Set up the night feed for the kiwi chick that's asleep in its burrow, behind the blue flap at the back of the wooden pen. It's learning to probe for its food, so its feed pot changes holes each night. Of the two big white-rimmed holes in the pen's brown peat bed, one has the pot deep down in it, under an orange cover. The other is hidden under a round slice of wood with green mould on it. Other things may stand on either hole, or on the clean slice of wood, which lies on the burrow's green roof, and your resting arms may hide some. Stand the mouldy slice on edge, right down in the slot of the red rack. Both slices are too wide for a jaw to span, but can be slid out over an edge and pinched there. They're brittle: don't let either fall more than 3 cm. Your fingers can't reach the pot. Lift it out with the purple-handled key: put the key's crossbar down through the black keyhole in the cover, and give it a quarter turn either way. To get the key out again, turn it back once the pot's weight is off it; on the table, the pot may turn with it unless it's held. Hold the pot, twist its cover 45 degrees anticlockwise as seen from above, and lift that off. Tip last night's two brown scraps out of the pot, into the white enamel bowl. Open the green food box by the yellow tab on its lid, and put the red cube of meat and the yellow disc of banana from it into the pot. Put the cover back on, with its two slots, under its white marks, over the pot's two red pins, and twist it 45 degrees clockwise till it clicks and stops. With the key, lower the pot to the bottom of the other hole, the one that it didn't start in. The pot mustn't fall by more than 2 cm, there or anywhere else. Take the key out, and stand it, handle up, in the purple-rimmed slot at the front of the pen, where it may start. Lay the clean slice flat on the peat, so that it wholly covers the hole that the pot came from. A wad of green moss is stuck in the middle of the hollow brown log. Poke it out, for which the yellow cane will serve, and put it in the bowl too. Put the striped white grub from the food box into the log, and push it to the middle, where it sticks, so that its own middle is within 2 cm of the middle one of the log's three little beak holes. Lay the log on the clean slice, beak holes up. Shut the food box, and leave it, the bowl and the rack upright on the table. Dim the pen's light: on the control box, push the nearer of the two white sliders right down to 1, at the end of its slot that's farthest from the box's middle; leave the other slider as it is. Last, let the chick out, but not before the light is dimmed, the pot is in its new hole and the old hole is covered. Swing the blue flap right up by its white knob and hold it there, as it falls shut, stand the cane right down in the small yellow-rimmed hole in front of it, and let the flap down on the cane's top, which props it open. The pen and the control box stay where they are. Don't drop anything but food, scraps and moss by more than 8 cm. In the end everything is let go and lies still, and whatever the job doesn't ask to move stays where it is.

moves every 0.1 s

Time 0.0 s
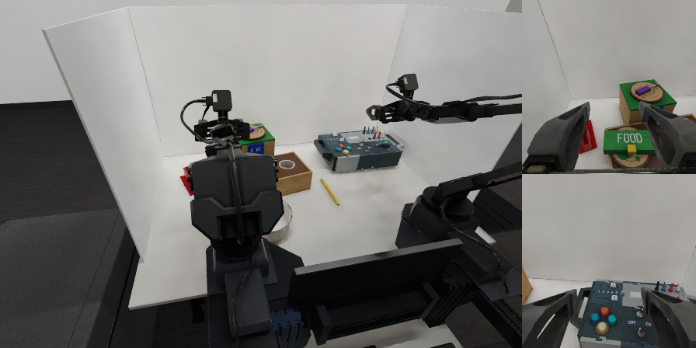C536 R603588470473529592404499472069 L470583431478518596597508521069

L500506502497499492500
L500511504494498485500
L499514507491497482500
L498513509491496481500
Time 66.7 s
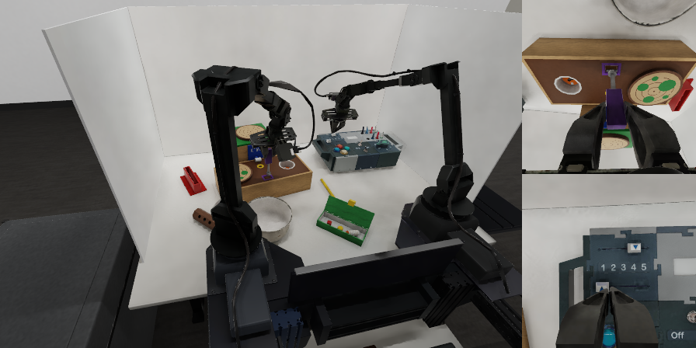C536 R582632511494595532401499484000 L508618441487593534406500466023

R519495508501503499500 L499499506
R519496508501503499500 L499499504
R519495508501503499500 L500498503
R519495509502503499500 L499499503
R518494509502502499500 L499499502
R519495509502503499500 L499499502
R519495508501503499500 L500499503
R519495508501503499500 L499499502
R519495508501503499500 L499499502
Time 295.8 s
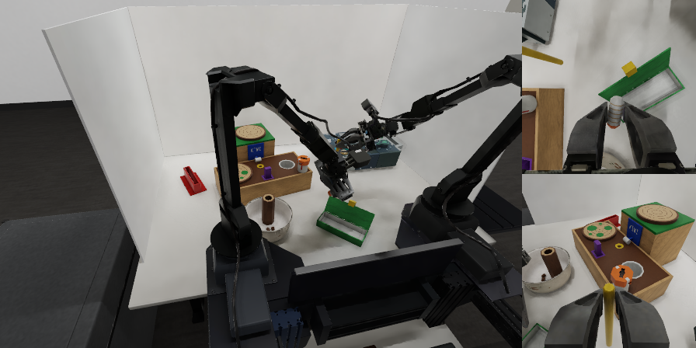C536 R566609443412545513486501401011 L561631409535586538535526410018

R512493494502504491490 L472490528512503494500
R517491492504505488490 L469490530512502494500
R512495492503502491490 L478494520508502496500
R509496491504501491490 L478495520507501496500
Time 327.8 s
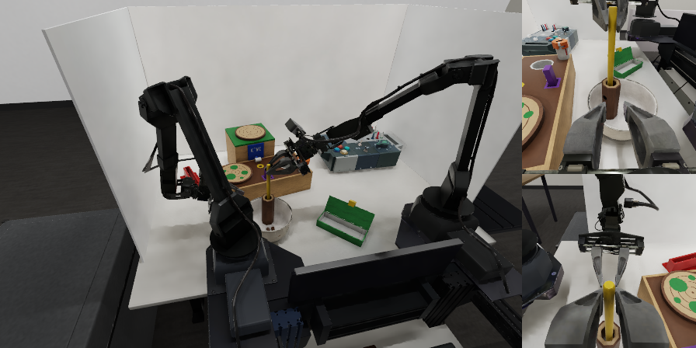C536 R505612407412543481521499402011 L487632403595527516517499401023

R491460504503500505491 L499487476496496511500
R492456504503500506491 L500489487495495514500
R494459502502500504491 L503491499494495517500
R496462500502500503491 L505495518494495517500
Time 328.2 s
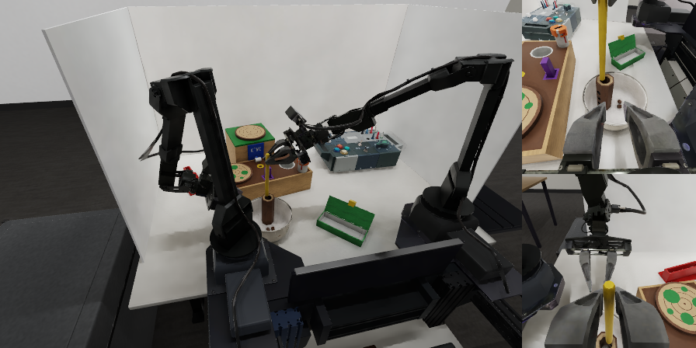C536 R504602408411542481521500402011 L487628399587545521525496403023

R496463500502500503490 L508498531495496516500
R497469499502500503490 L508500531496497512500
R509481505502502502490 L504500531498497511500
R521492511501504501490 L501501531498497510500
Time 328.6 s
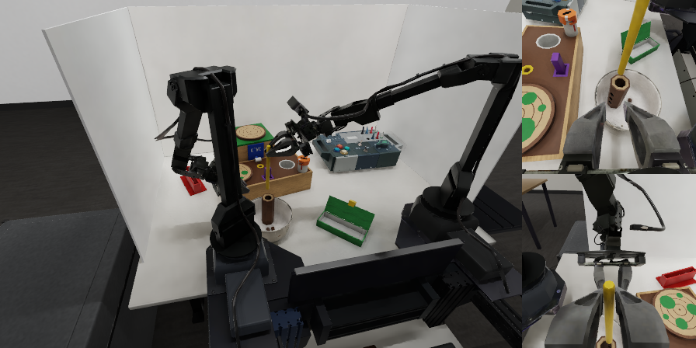C536 R505596408411542482521501402011 L490628408579558521530494405023

R530501516500507500490 L501501533499497510500
R534505520499508499490 L503500533499498510500
R536503522499509499490 L503500537498497511500
R537499524499509500490 L503499541498497512500
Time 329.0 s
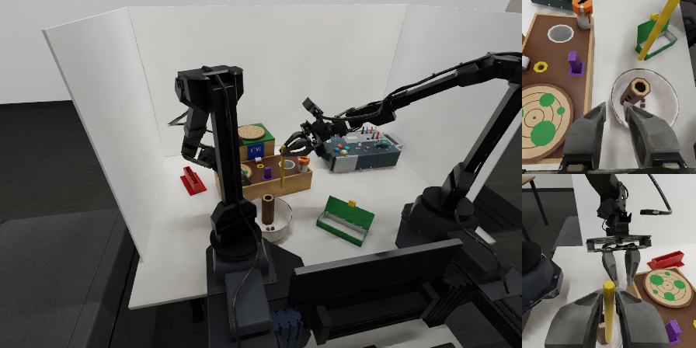C536 R517599413411544488513499401011 L491628419570568521534493406023

R537497525500509501490 L504499543498497513500
R525497517500507501490 L503499530499498509500
R525496517500507501490 L502500531499498509500
R529496518500507501490 L501501535498497510500
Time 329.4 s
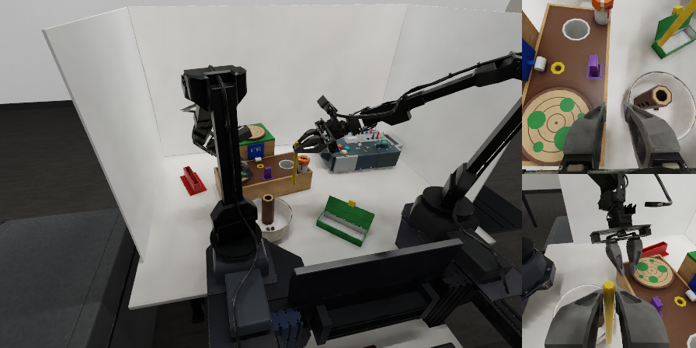C536 R527599418410543495505499400011 L492628429561576521539494408023

R536496524501509501490 L504501541498497512500
R526498519501507501490 L504501531499499509500
R526498518501507500490 L503503531499499510500
R530498518500507500490 L501505534499498511500
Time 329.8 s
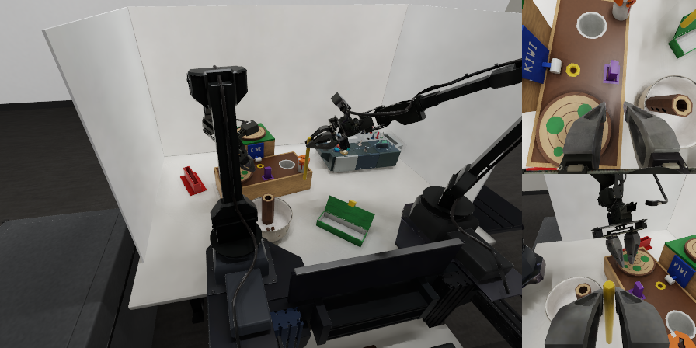C536 R537598424410543503497500400011 L493629438551584519543495410023

R537498523500509501490 L503506540499497512500
R527499518500507500490 L503504531500499509500
R527499518500507500490 L502506531500499509500
R530500518500507500490 L500509535499498511500
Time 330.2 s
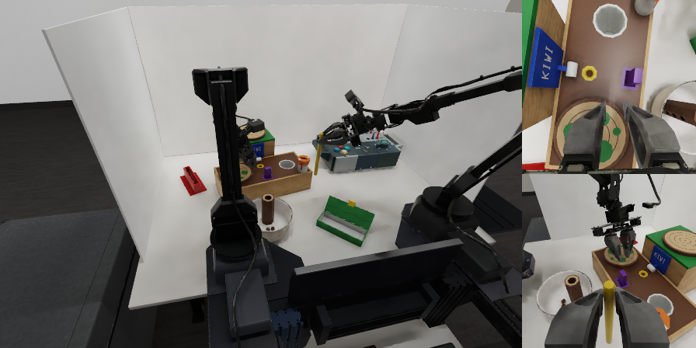C536 R548597430410543510489501401011 L493632447540590517547496412023

R537499524499509501490 L501512540498497512500
R527500518499507500490 L503507531500499509500
R526500517499506500490 L502502520502500505500
R529501517499507500490 L501498512502501502500
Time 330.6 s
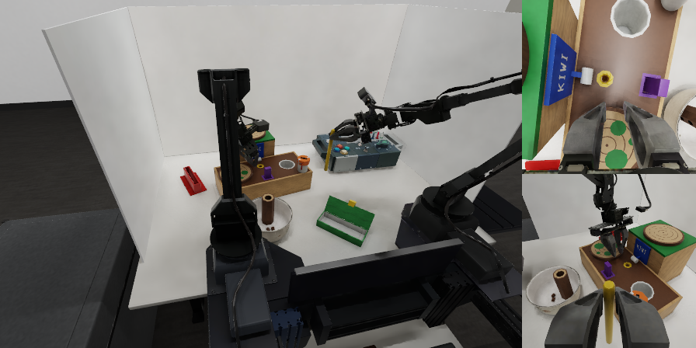C536 R558597436411542517482501402011 L494635454532594515548498412023

R537500523499509500490 L501497510
R528500518499507500490 L502497509
R527500516499507500490 L502497509
R530500518499507501490 L501497509
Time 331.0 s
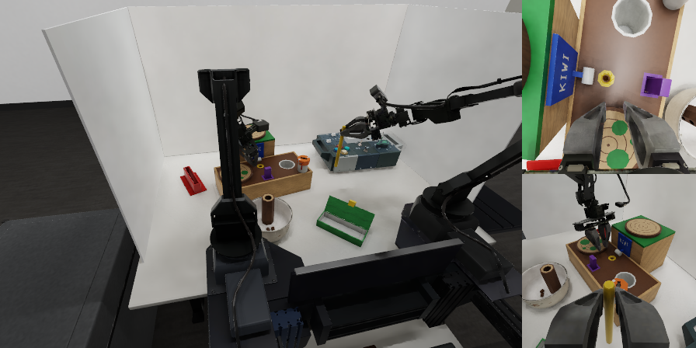C536 R568596442412542524474501403011 L494635454532594515548498412023

R537501522499509501490 L501497509
R528501518499507500490 L501497508
R527500517500507500490 L502496509
R529499519500507500490 L502496509
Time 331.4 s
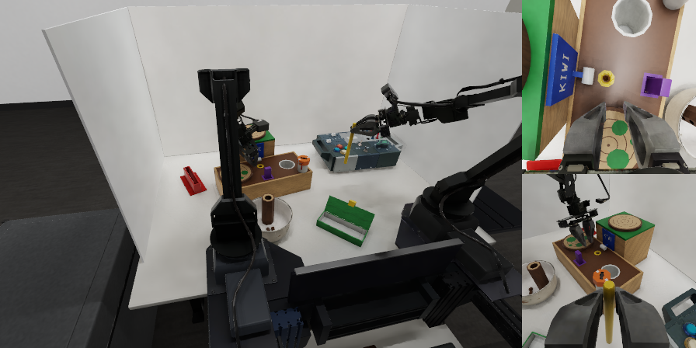C536 R578597447415542531466500406011 L494635454532594515548497412023

R537497525501509500490 L501496509
R528497520501507500490 L501496509
R528495521501507500490 L501496509
R531495523501507500490 L502497508
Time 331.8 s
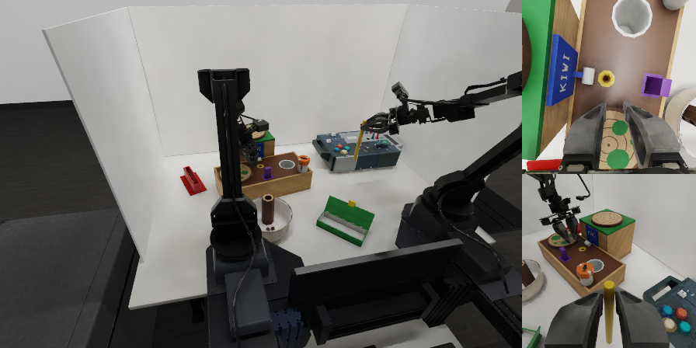C536 R588596453417542538458500409011 L494635454532594515548498412023

R538494528501508500490 L501497508
R530495523502507500490 L501497508
R530495522502507500490 L501497508
R532495523502507500490 L502497508
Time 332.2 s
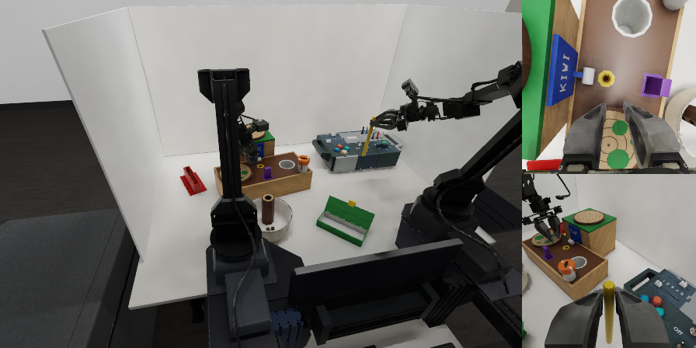C536 R599596459421541544452501413011 L494635454532594515548498412023

R539494527502509500490 L502497508
R531495522501507500490 L502497508
R528495520501506500490 L502497508
R527495518501505500490 L502497508
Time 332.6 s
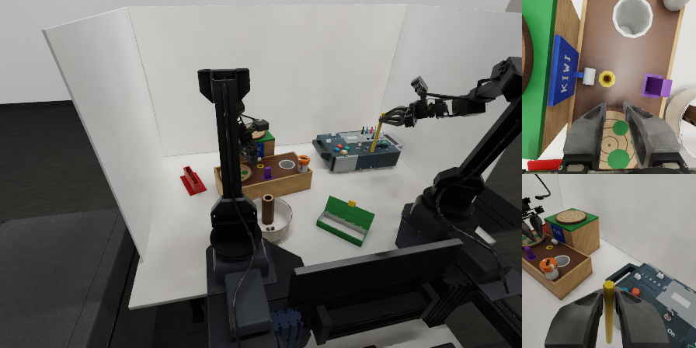C536 R608595465424541550445501416011 L494635455532594515548498412023

R528496518502506500490 L501498507
R525496517502506500490 L501498506
R520496514501505500490 L501497506
R516496513501504500490 L501497506
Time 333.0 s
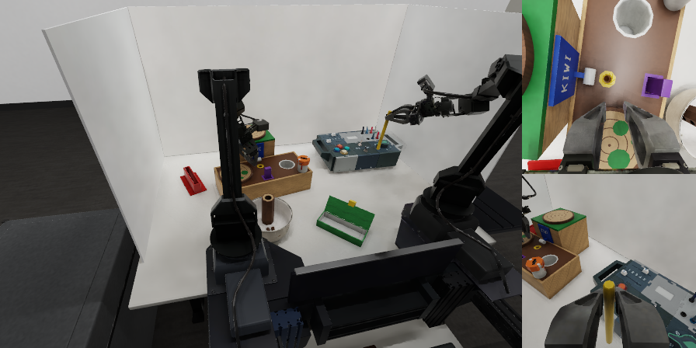C536 R615594469427541554441502419011 L494635455532594515548498412023

R515496511501503500490 L501497506
R512496509 L501497506
R509496507 L501497506
R506497506 L501498505
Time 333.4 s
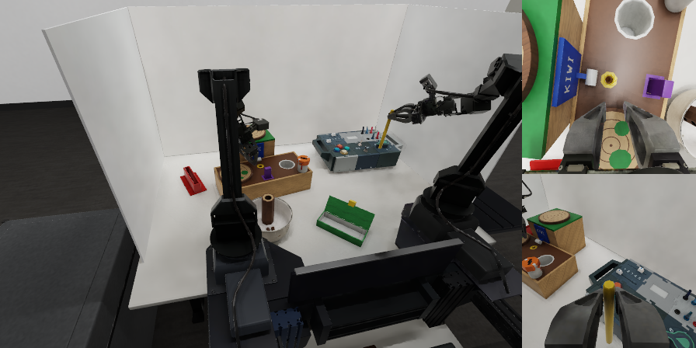C536 R617594470427541555440502420011 L494634456531594516548499412023

R505496505 L501499503
R505497506
R504499504
R503502502500502501490
R502503500499502501490
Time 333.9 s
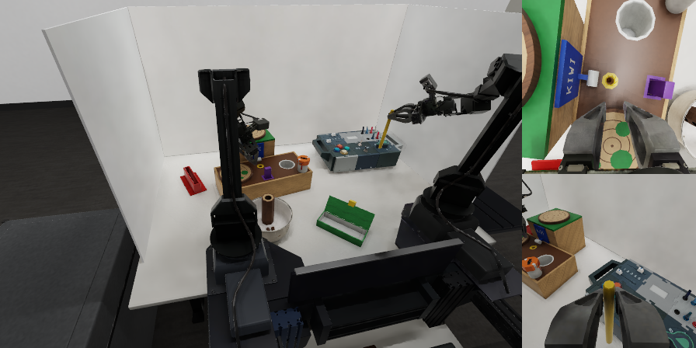C536 R617594470427541555440502420011 L494634456531594516548499412023

R502505499498502502490
R502504500
R503501501
R503500501
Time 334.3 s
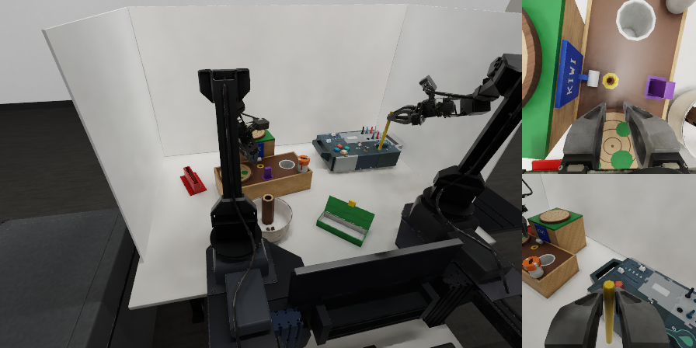C536 R617595470427541555440501420011 L494634456531594516548499412023

R503501502
R503501502
R503500502
R503501501
R503501502
R503500502
R504500502
R504500502
R504500502
R503500502
R503501502 L500505500
R503500502 L500509500
R503500502 L500513500
R502500502 L501512499
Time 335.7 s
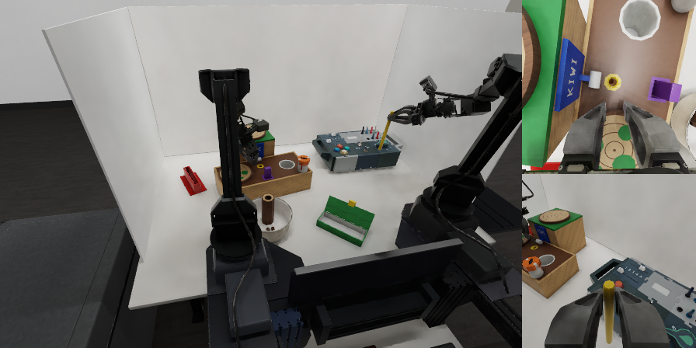C536 R617595470427541555440500420011 L494636457531593517549500413023

R502500502 L501512497
R502500502 L501512496
R502500502 L501512495
R502500502 L501513495
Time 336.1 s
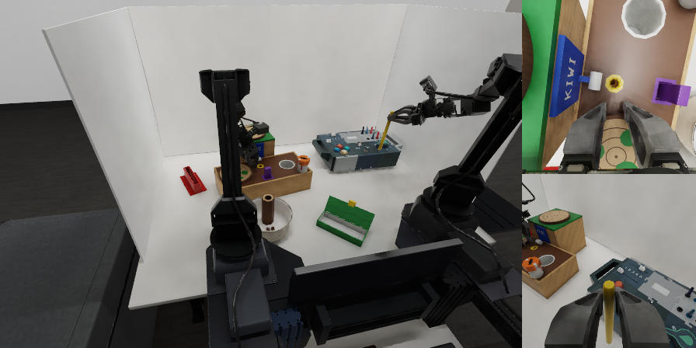C536 R617595470427541555440500420011 L494639458531593518549500413023

R502500502 L501510495
L501507495
L500504495
L501504494
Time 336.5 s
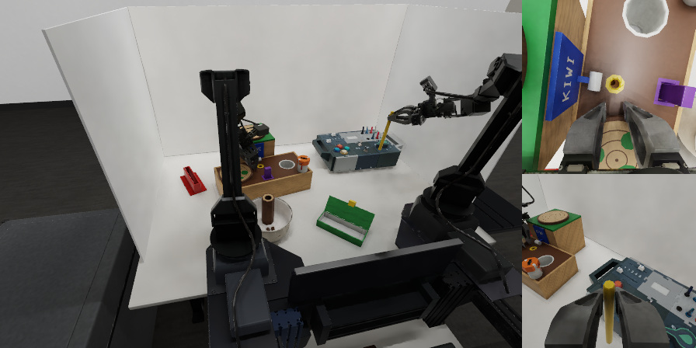C536 R617596470428541556439500421011 L494641458531593517549500413023

L500504494
L500503496
L500503496
L501503496
L500503496
L500502496
L501503496
L500503496
L500503496
L500503496
L500502496
L500503496
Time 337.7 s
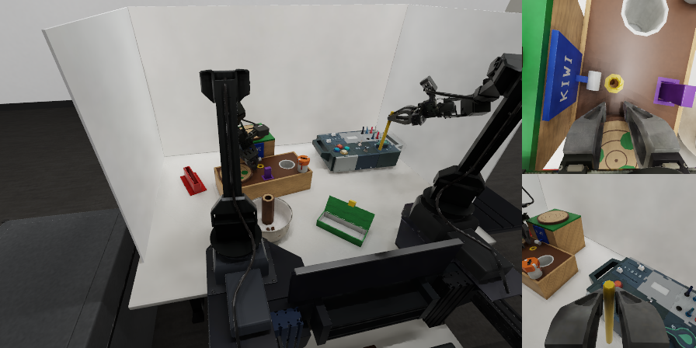C536 R618596470428541556439500421011 L494641457531593518548500413023

L501502497
L496502494
L490503492
L487501491
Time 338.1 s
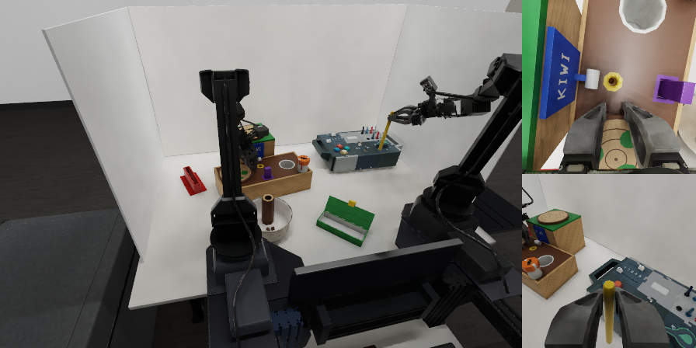C536 R618596470428541556439500421011 L493641456531593517547500412023

L484501491
L482501491
L482500492
L483498493
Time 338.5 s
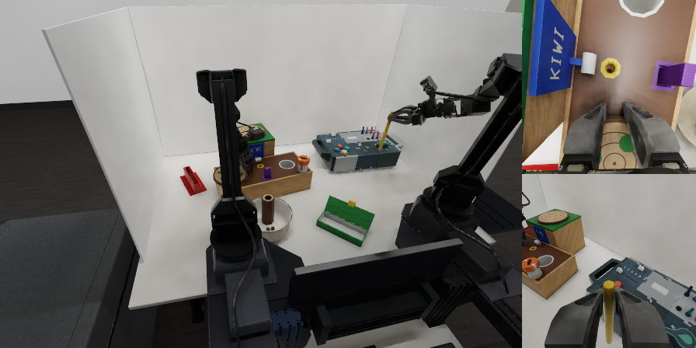C536 R618596470428541556439500421011 L489642453532593516547499412023

L484497494
L484498495
L486497496
L486498496
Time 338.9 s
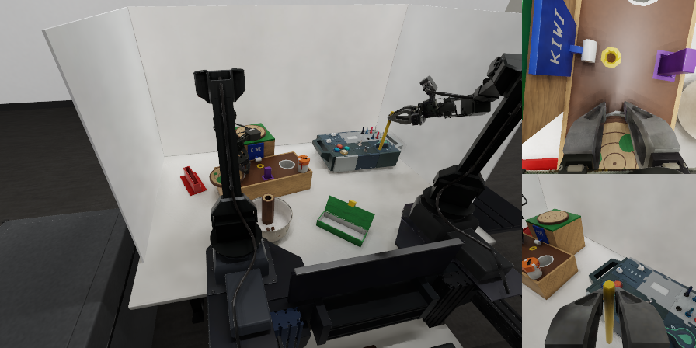C536 R618595470428541556439500421011 L486642452532593516547499412023

L486498495
L487498496
L490497498
L493497498
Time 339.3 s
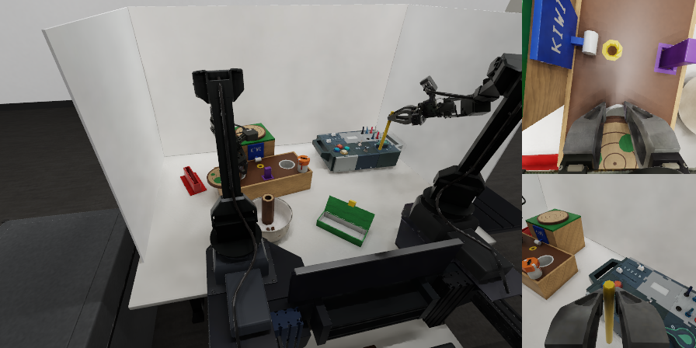C536 R618595470428541556439500421011 L484642451532593516548499412023

L494498498
L494498498
L494497500
L494497500
L495497500
L495497500
L495497500
L496498500
L498498500
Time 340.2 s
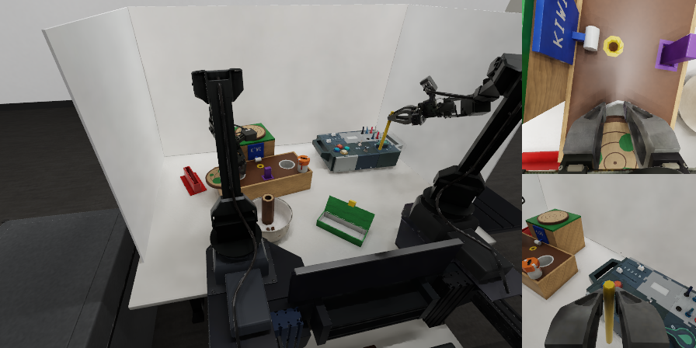C536 R618595470428541556439500421011 L483642451531594516548499412023

hold
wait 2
L502487508503500501500
L506475517505501501500
L508472518505500501500
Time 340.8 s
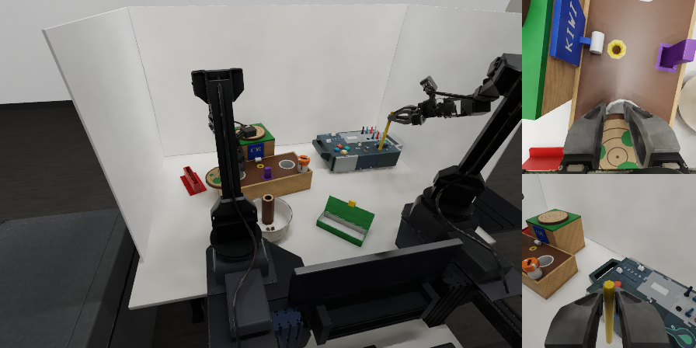C536 R618595470428541556439500421011 L483638453531593519549501413023

L510474514503501500500
L511484500500499497517
L508491491498496493517
L507496483496493491510
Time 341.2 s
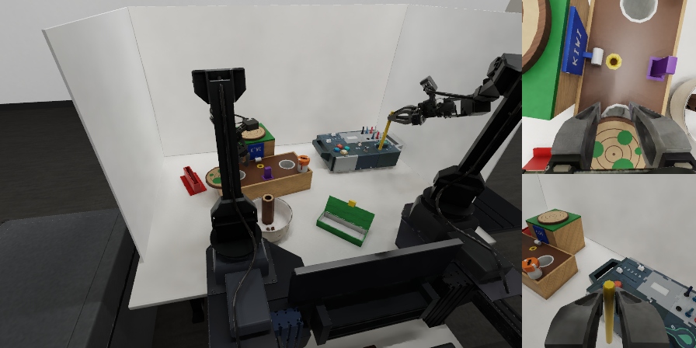C536 R618595470428541556439500421011 L486633452534592519550499414039

L506499480495492490500
L504495478494489487500
L506492478494487484500
L505490478495485483500
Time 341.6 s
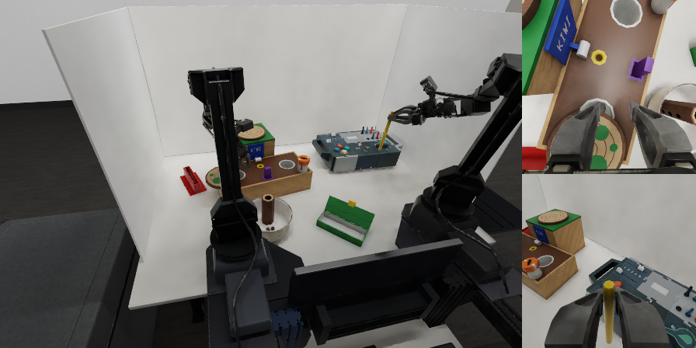C536 R618595470428541556439500421011 L487631444546587518560485421039

L503491480496485483500
L501491482496485483500
L500493483495484482500
L498494485496484482500
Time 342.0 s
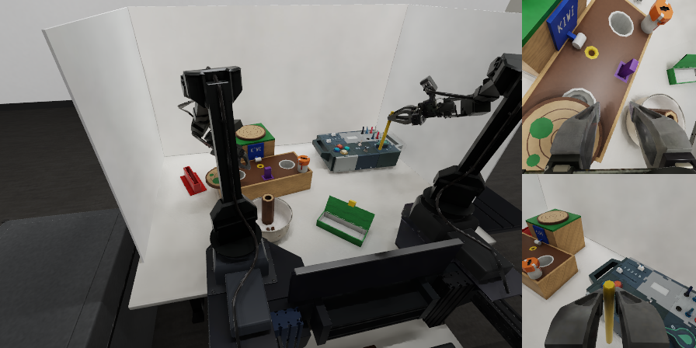C536 R618595470428541556439500421011 L487628437559577524569468435039

L497495486496484483500
L496496487496484483500
L496497488496484483500
L494498489497483483500
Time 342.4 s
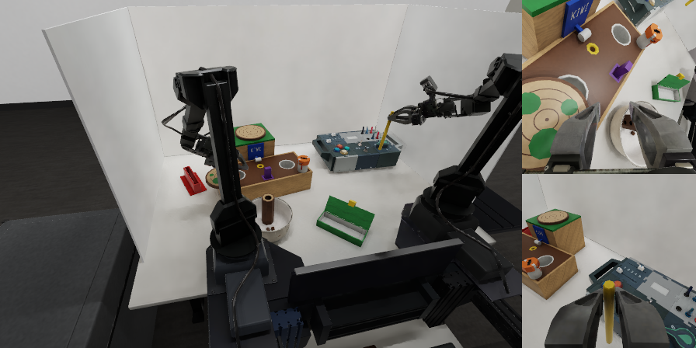C536 R618595470428541556439500421011 L485626432567566533572451451039

L494499489497483484500
L493500490497483484500
L492500491497483483500
L491501492497483483500
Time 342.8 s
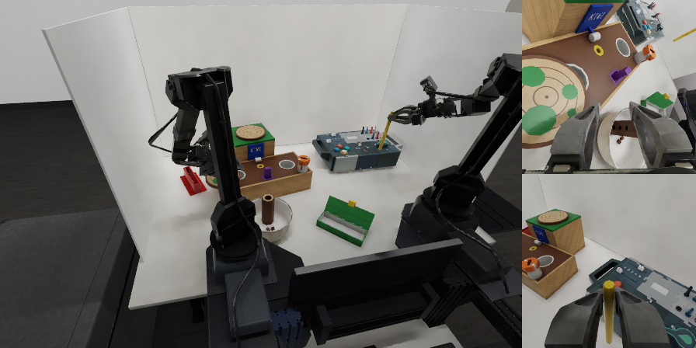C536 R618595470428541556439500421011 L481625429570554546570437468039

L491502492497483483500
L491503492497483483500
L490504493497482484500
L489504493498482484500
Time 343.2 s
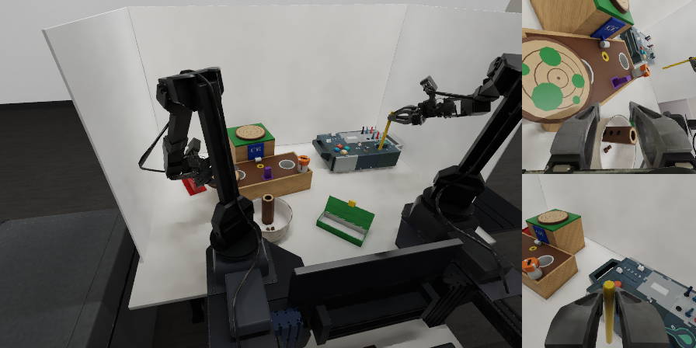C536 R618595470428541556439500421011 L477626427567543560563424484039

L489504494498483484500
L488504494498483483500
L488505494498482483500
L487505494499482483500
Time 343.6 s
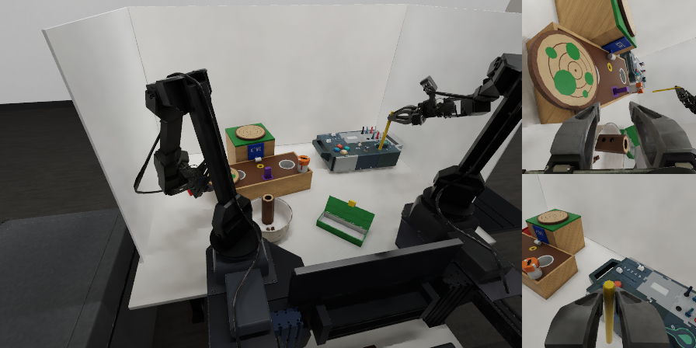C536 R618595470428541556439500421011 L472626425560533573550413498039

L486505494499482484500
L486505494499482484500
L486505494500482484500
L488505495500483485500
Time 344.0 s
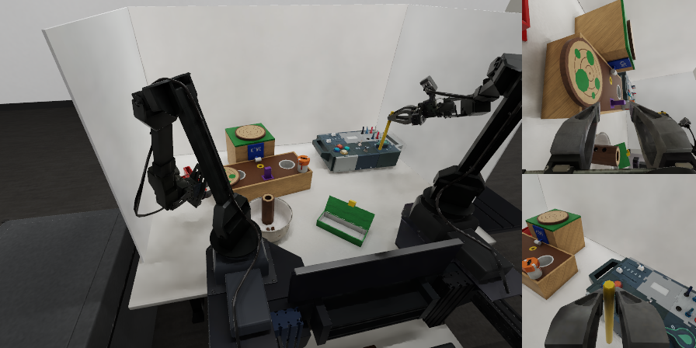C536 R618595470428541556439500421011 L465627423547524585534406508039

L489505495500485487500
L492505496500488489500
L494505497501490490500
L495504498501491492500
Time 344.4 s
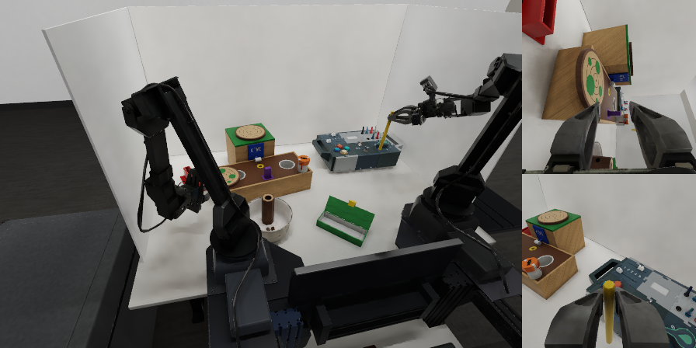C536 R618595470428541556439500421011 L461628422536518591522403511039

L495504498501492492500
L495504497500492492500
L497504497500493493500
L501503498500496495500
